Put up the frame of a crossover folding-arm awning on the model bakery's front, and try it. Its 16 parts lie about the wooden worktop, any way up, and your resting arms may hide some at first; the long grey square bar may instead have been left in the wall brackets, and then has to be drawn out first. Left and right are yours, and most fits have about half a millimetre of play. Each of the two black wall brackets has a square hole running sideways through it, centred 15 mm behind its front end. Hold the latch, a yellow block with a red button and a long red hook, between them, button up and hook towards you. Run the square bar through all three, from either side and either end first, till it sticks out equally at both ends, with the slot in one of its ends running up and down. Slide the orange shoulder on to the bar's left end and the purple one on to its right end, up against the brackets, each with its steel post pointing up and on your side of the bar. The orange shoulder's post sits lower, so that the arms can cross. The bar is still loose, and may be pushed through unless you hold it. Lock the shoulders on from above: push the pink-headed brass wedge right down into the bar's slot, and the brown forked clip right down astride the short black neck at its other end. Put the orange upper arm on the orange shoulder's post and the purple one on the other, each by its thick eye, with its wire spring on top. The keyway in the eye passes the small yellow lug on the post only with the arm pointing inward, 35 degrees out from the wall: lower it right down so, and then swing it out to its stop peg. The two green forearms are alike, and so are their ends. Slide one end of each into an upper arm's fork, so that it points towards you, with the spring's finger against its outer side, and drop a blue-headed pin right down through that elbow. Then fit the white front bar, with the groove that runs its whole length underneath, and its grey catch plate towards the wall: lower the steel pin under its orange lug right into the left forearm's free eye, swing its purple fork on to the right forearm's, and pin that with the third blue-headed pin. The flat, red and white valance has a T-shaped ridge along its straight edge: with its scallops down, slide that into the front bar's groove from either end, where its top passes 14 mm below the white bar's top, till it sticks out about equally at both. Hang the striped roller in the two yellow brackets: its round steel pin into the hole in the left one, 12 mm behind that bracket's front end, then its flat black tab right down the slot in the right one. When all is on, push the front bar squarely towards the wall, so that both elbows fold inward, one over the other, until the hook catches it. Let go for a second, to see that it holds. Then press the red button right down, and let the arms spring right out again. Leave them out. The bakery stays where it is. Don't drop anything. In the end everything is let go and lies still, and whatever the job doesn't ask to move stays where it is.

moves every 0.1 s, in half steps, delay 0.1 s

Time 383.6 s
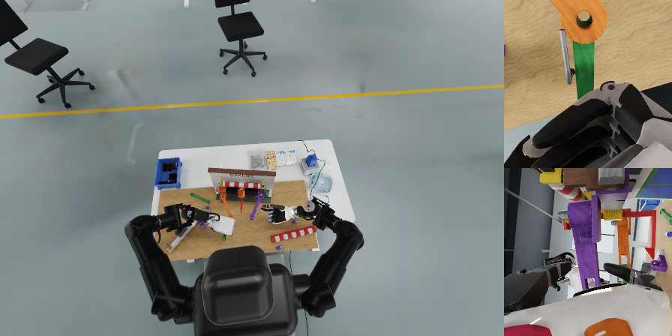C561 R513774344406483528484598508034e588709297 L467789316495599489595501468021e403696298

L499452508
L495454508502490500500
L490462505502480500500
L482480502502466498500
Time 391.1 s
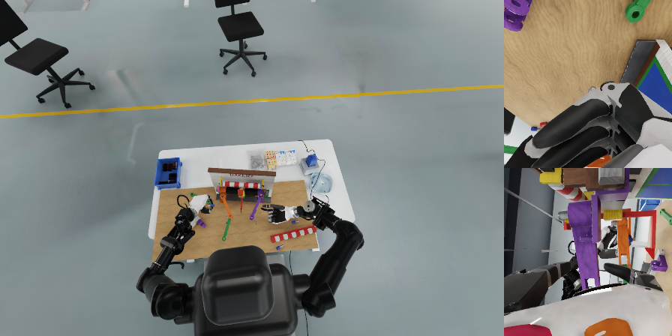C561 R513774344406483528484598508034e588709297 L446790351555583501507494600016e401749260

L541452463492510453490
L541458463490510453490
L543458464490512453490
L541464465490510453490
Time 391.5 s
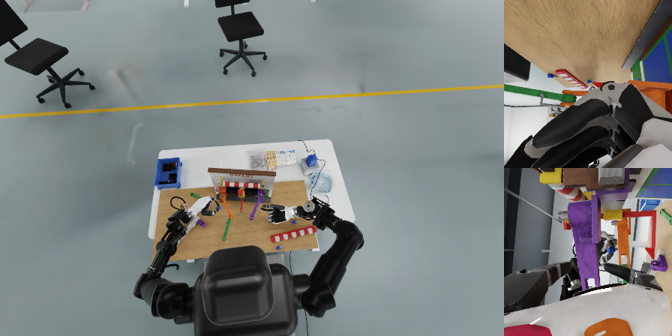C561 R513774344406483528484598508034e588709297 L456780344581558491514496599016e400749255

L543466466490510451490
L541474467490510455490
L536480473492508459490
L532494481493506465490
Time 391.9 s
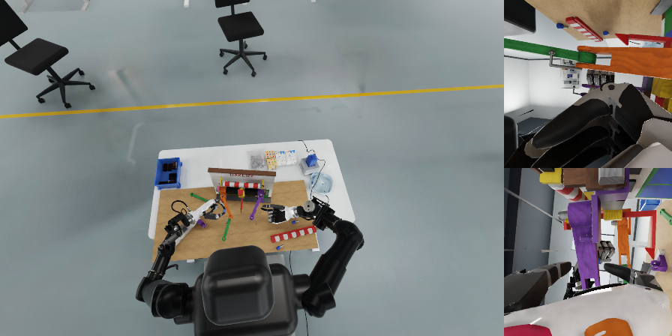C561 R513774344406483528484598508034e588709297 L465773338595526481521496598016e401751253

L527506484492506471490
L519518490494504481490
L510526497497502490490
L504518502
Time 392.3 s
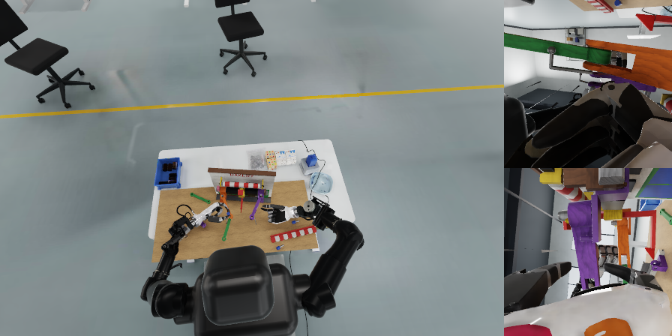C561 R513774344406483528484598508034e588709297 L470775335597508477524496597016e405753253

L502504504
hold
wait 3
L502502502504500502490
L504504502506500505490
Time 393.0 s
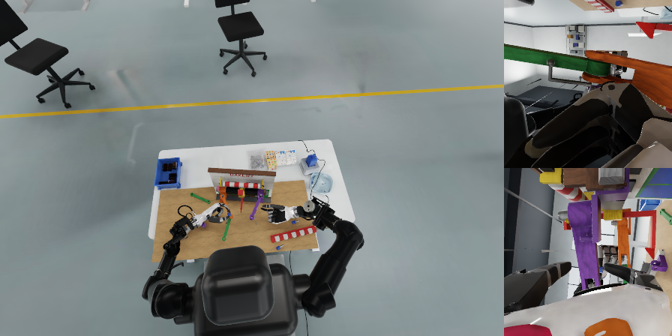C561 R513774344406483528484598508034e588709297 L470777335597508477524496597016e406754253

L504504500
L502504500
L500506500
L500508502
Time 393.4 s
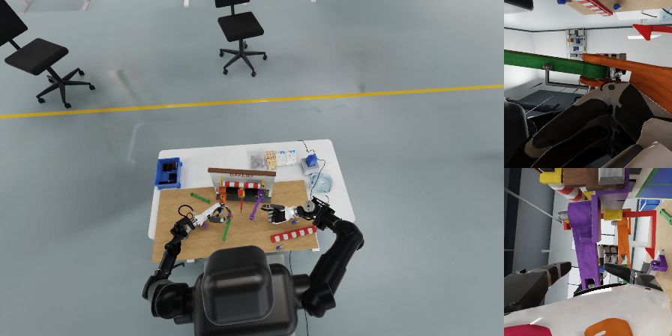C561 R513774344406483528484598508034e588709297 L471777335597509477524494597016e406754254

L500508502
L500508500
L500508500
L500508502
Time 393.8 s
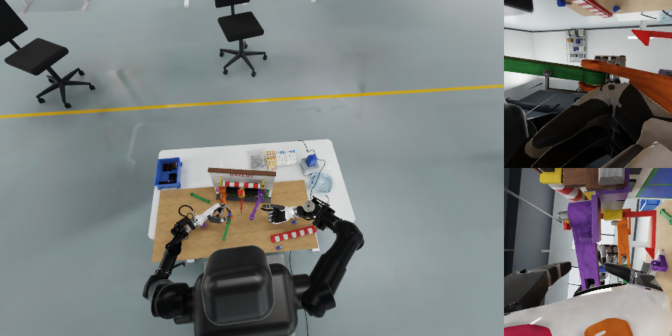C561 R513774344406483528484598508035e588709297 L471778335597509477524494597016e406754254

L500506502
hold
hold
hold
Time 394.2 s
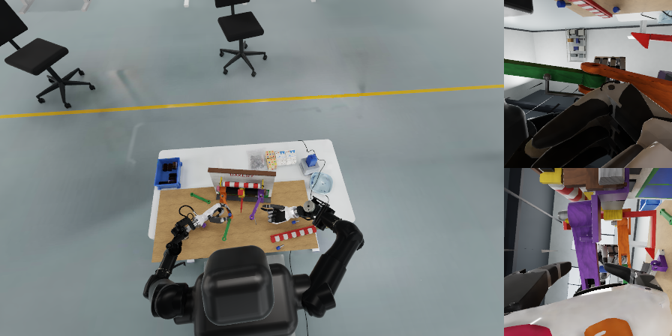C561 R513774344406483528484598508035e588709297 L471779335597509477524494597016e406754254

L500504500
L500506500500498500490
L500508502
L498510502
L498512502
L500506502
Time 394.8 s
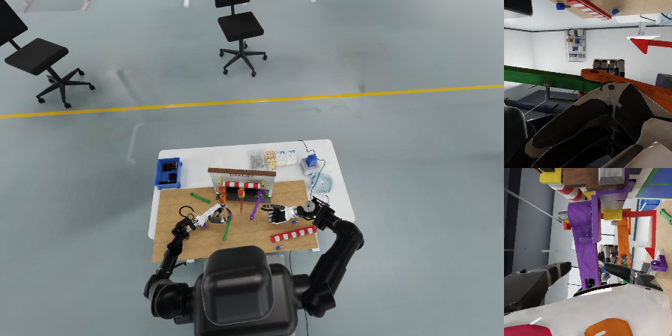C561 R513774344406483528484598508035e588709297 L471781335597509477523494597016e407754254

hold
hold
hold
hold
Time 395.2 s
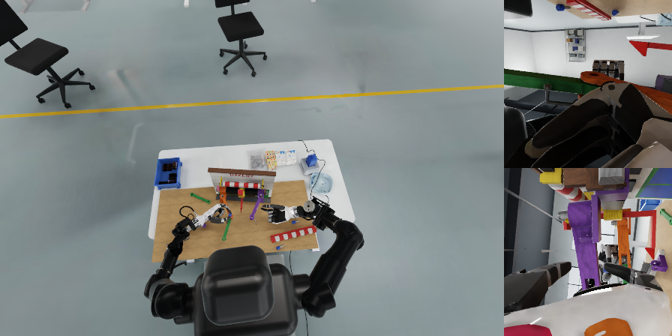C561 R513774344406483528484598508035e588709297 L471781336597509477523494597016e407754255

L500504500
L500508500
L500506502
L500506502
L500508502
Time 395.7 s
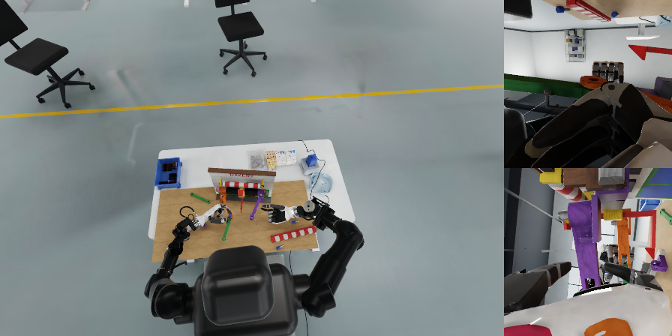C561 R513774344406483528484598508035e588709297 L471783336597509477523494597016e407755255

L500506502
L500506500
L500508500
L500506502
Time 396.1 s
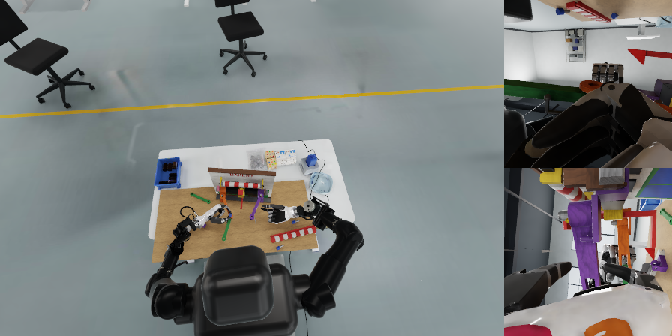C561 R513774344406483528484598508035e588709297 L471784336597509477523494597016e408755256

L500504502
L500508502
L500508500
L498506500
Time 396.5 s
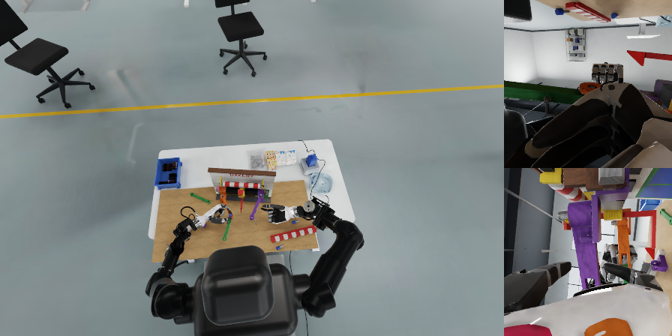C561 R513774344406483528484598508035e588709297 L471784336597509477524493597016e408755256

L496506500
L498506500
L498506500
L496506500
L498506500
L498506500
L498506500
L498504500
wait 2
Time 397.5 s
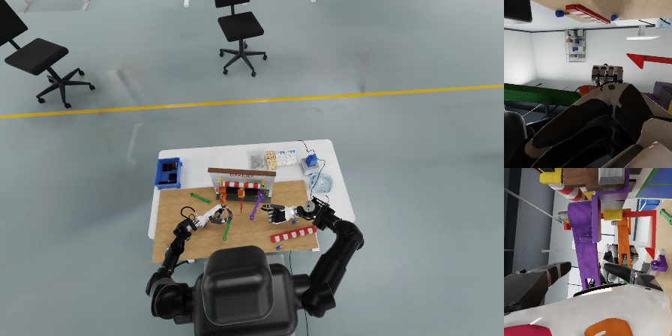C561 R513774344406483528484598508035e588709297 L471785336597509477523494597016e408755256

hold
hold
L500498502
L502498502500498502514
L502498502500498502507
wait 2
L500496500
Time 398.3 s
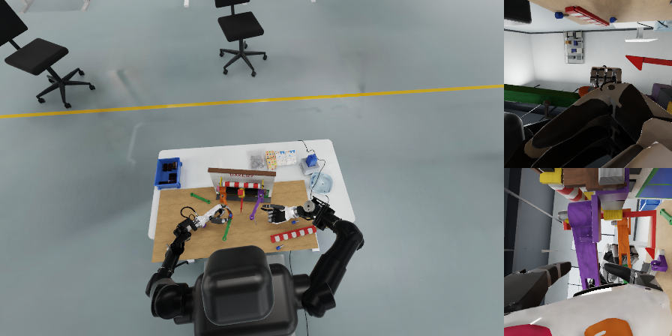C561 R513774344406483528484598508035e588709297 L471785336597510478522495597017e408755256

L500496500
L502496500502500498509
L502496500502502498509
L500498498500502500506
L502500498
hold
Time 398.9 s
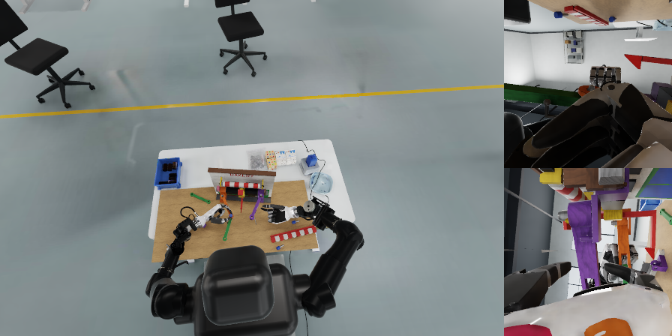C561 R513774344406483528484598508035e588709297 L471785336597510478522494597020e408755256

hold
L500500498500500498507
L500500500500500500507
L500502500500500500505
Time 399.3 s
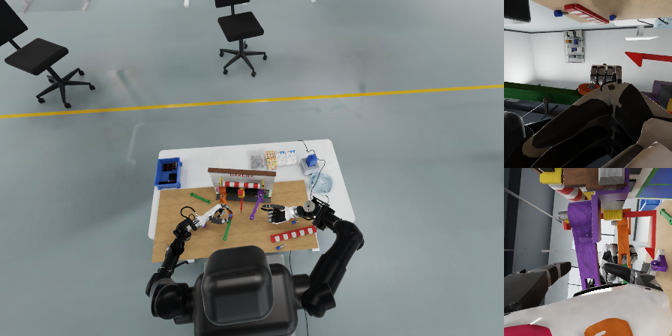C561 R513774344406483528484598508035e588709297 L471785336597510478523494597023e408755256

hold
hold
hold
L494494501
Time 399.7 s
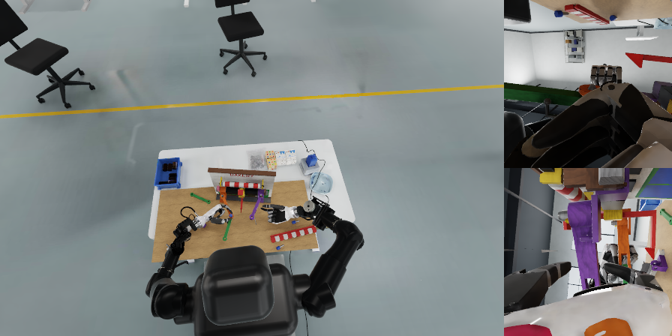C561 R513774344406483528484598508035e588709297 L471785336597510478523494597024e408755256

L488488503
L475474506
L469464507
L459466514503502508500
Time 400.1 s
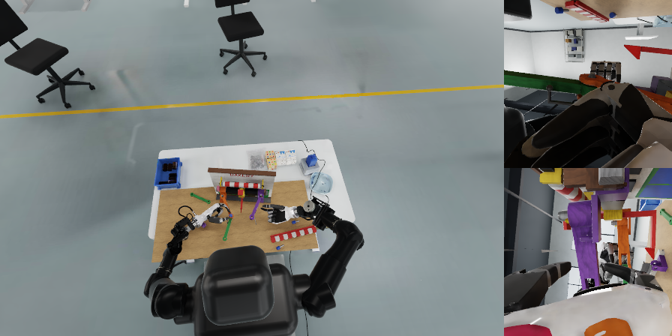C561 R513774344406483528484598508035e588709297 L469782337597509478523494597024e407754255

L452472518507502517500
L447488532512504529500
L445506537515506539500
L444518545518506546500
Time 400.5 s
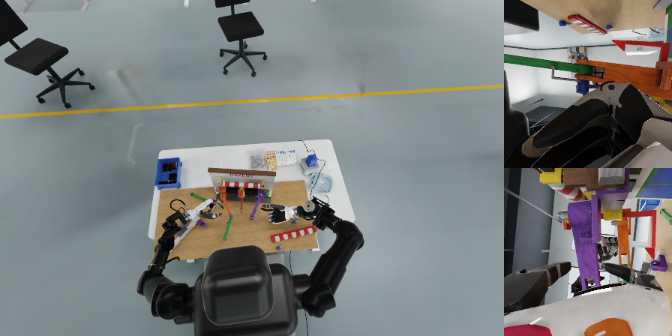C561 R513774344406483528484598508035e588709297 L460778340595521477525493597024e401750258

L448524548520506550500
L451524550520506550500
L451526550520506548500
L454528548520506548500
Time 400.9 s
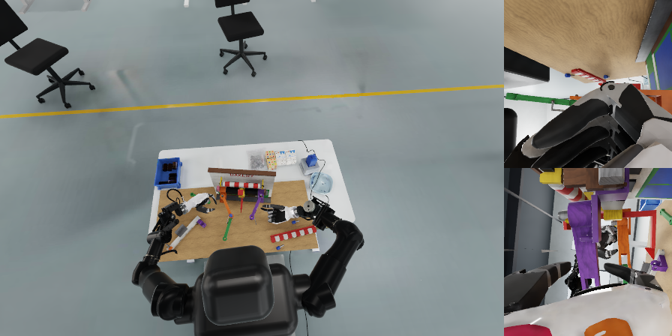C561 R513774344406483528484598508035e588709297 L449784350577560478534492594024e397743267

L456530546520506546500
L460532547520506546500
L460534547520506548500
L464536547520506546500
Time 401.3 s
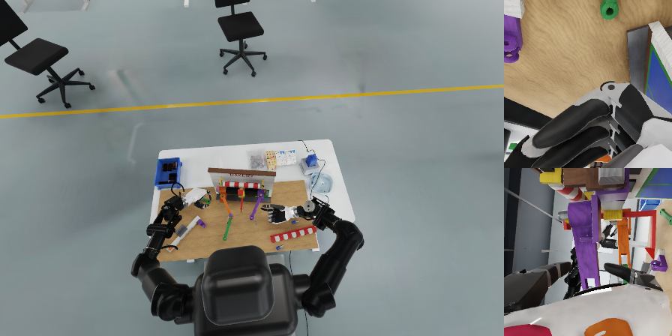C561 R513774344406483528484598508035e588709297 L440792359549586484542493591024e397739273

L466540547518506546500
L470544542516506544500
L474542540517506540500
L481546532513506531500
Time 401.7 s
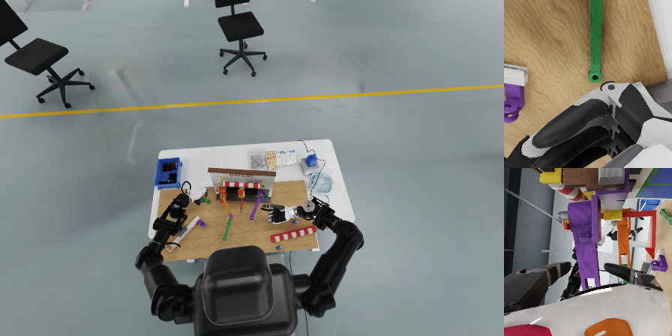C561 R513774344406483528484598508035e588709297 L432801367516599495548497588024e400738279

L486550527510504525500e525492532
L494544518507502515500e521490530
L494524520505500506500
L501514508
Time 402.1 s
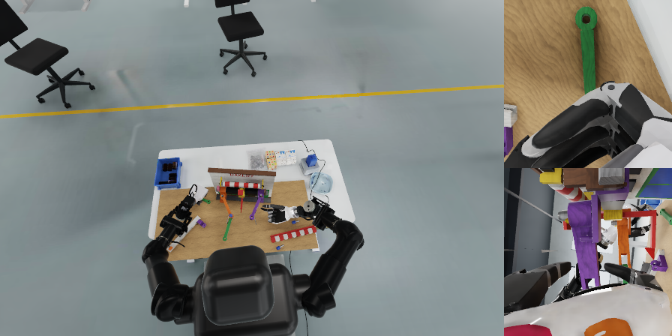C561 R513774344406483528484598508035e588709297 L428811371499600501550500586024e404737284

L506506501
L504500500
hold
hold
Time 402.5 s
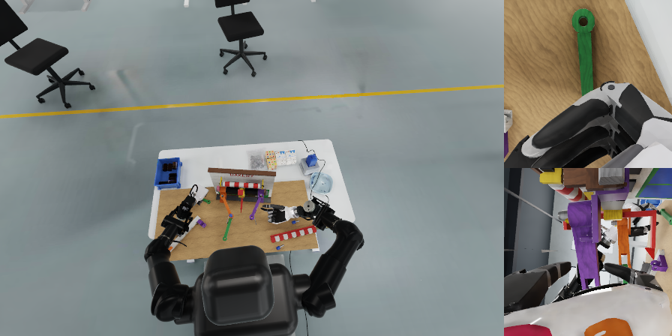C561 R513774344406483528484598508035e588709297 L429812372499600501550500587024e406738285

hold
L502512500
L504524500
L504522498
L506520501
L502522500e515496515
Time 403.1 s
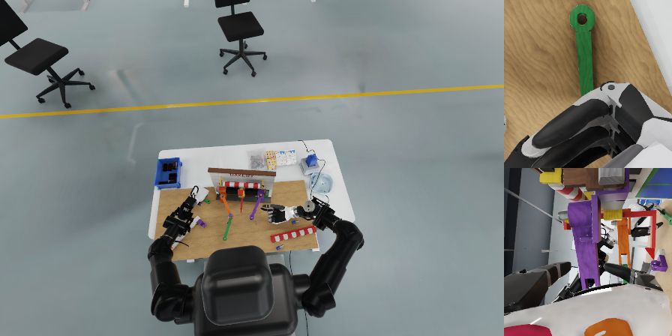C561 R513774344406483528484598508035e588709297 L429816372499600501550499586024e408739285

L504520500e513494515
L499508508
L502512504
L502512500500500498496
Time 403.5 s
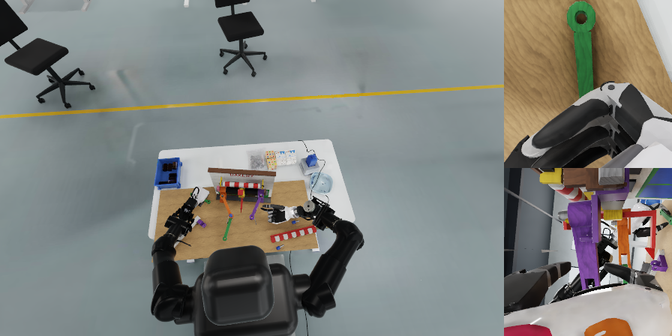C561 R513774344406483528484598508035e588709297 L429820372499600501550499586024e411739288

L504506500
L504502500500500500491
L500500500500500500492
L500500500
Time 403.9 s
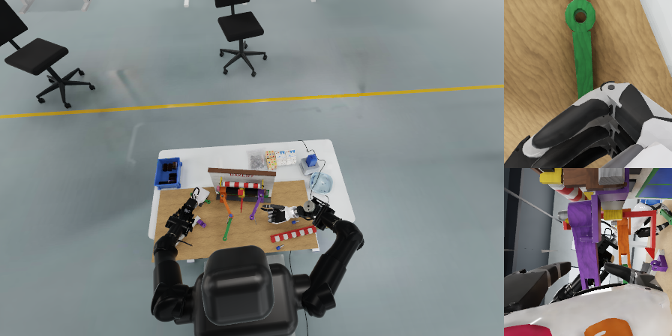C561 R513774344406483528484598508035e588709297 L429821372499600502550499586019e413739288

hold
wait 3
L500500498
L500500498500500500485
L498500498500500500485
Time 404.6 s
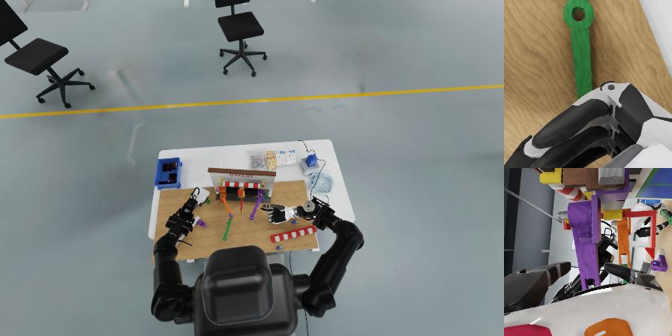C561 R513774344406483528484598508035e588709297 L429821372499600502551499586016e413739288

L498502498500500500490
L498502498500500500490
L500502498500500500490
L500496500
L500492500
L500480500
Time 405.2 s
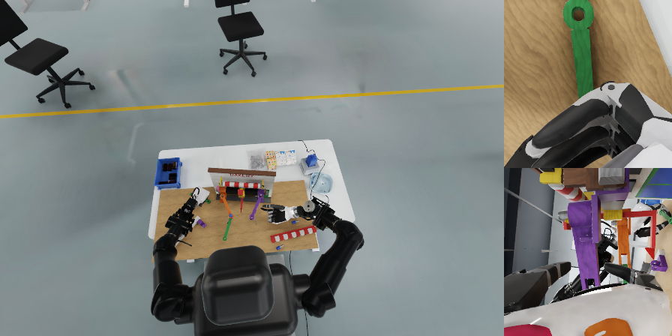C561 R513774344406483528484598508035e588709297 L429821372499600502551499586014e412739288

L498472500
L496468502
L496470502
L498474502
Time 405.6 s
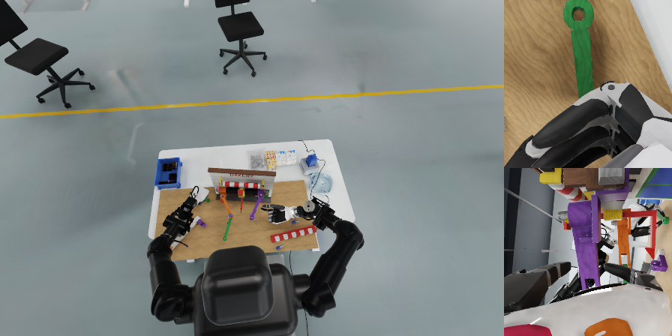C561 R513774344406483528484598508035e588709297 L429815372499600501551499586014e408737287

L498486502
L498494502
hold
hold
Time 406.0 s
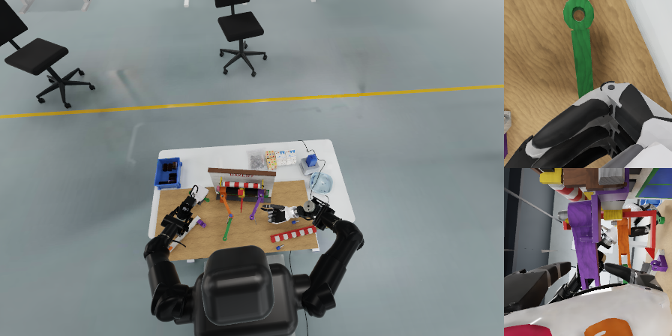C561 R513774344406483528484598508035e588709297 L429813372499600502551499586014e405736286

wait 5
L504480496500500498490
L507462493500500496490
L514446473503506488490
L522438456504510480490
L528440432504512476490
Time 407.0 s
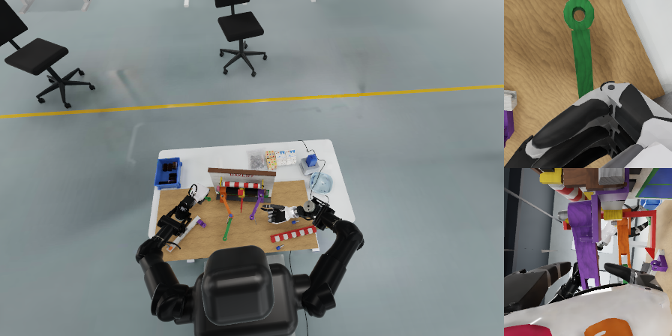C561 R513774344406483528484598508035e588709297 L433804369507600503553494585014e398733282

L533444419506516474490
L538452409508520479490
L540456405510520483490
L547462404509522487490
